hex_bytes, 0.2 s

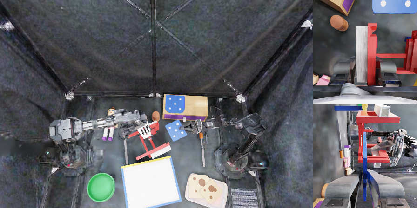R 137 1111 379, -98 0 -18, 0 -100 0, 5. L -54 1079 366, 15 99 7, 44 0 -90, 29. Camera 1260, 0 90 43, 100 0 0

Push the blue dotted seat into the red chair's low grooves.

81E7F783A800800800FFF800800800800800800FFF
